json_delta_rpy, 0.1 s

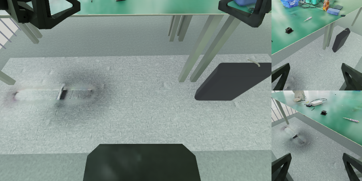R 505 -181 177, 68 61 -41, 67 -74 0, 99. L 505 179 177, 67 -61 -41, -67 -74 0, 100. Base. Camera 218 25 292, 50 1 -86, 0 -100 -1

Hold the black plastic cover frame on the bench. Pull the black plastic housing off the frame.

{"left": {"grip": 0.99}, "base": {"forward": 5.1, "left": 0.3, "turn_left": 0.1}}
